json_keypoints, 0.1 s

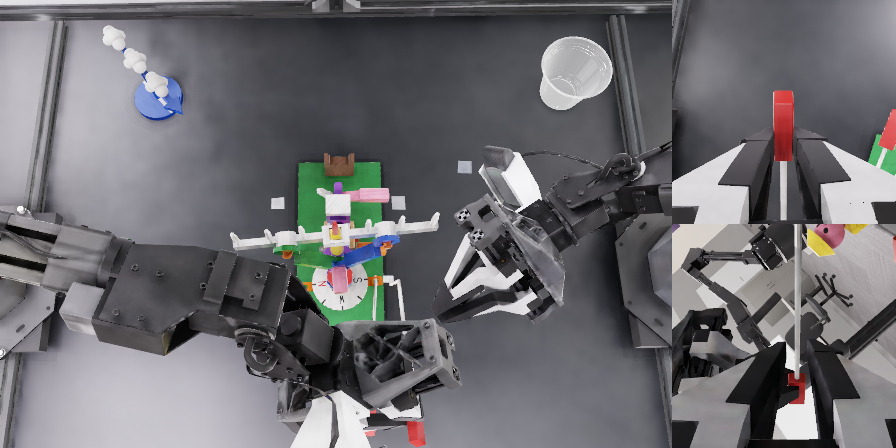R -72 -108 222, -48 81 -35, -36 -54 -76, 12. L -161 -64 244, -36 -55 -76, -26 84 -48, 9. Camera -156 -7 800, 29 1 -96, -1 -100 -1
{"right": {"points": [-15.2, -205.0, 263.9, -66.6, -99.5, 234.4, -78.1, -116.6, 210.2]}, "left": {"points": [-117.6, 1.8, 334.8, -164.3, -51.6, 236.9, -156.9, -76.0, 251.0]}}

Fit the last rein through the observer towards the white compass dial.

{"right": {"points": [-14.4, -205.8, 263.7, -65.4, -100.0, 234.0, -77.3, -117.8, 209.2]}, "left": {"points": [-117.0, 1.7, 337.8, -162.6, -55.5, 242.2, -157.5, -72.3, 251.8]}}
